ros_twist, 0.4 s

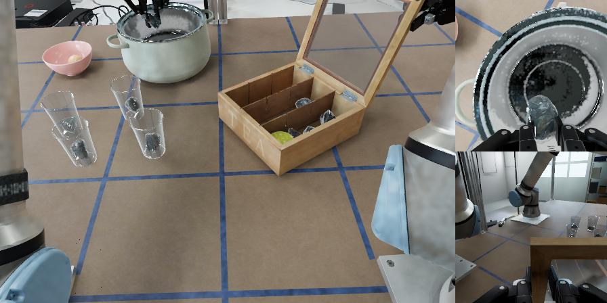R 463 -367 239, -50 82 -29, 86 52 0, 24. L 724 163 145, 0 0 -100, 51 -86 0, 26. Camera -146 -13 534, 70 0 -71, -3 -100 -3

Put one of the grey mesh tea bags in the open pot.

right_twist: {linear: {x: 0.000, y: 0.000, z: 0.000}, angular: {x: 0.00, y: 0.00, z: 0.00}}
right_gripper: {position: 0.000}
left_twist: {linear: {x: 0.001, y: -0.002, z: -0.064}, angular: {x: 0.00, y: 0.00, z: 0.00}}
left_gripper: {position: 0.044}
